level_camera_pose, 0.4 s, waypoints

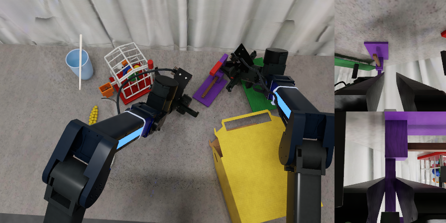R 178 784 501, -72 42 54, -60 0 -80, 14. L 37 764 380, 44 67 59, -81 1 59, 21. Camera 873, -2 92 39, 100 2 0
R545696375428542554440500420014 L509691345544567559419501559021

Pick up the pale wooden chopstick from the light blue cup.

R545703373431548554437496422000 L505687345545566560420500560021
